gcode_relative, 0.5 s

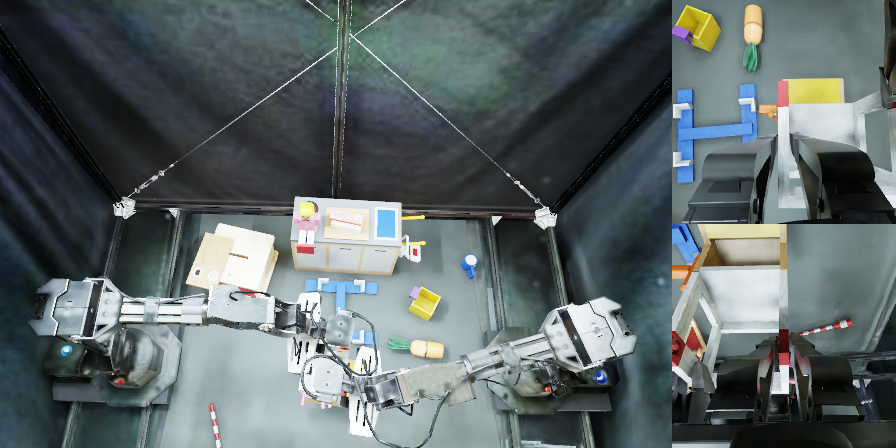R -89 -13 235, 5 48 -88, -99 12 1, 8. L 6 15 237, -4 -49 -87, -99 11 -1, 8. Camera -214 14 1245, 44 -1 -90, 2 -100 2

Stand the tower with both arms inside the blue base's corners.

T1 G91 G1 X0.3 Y15.7 Z-0.4 A0.1 B-0.1 C-19.7 S0.0
T2 G91 G1 X2.9 Y-17.1 Z0.2 A-0.1 B-0.1 C-18.9 S0.0
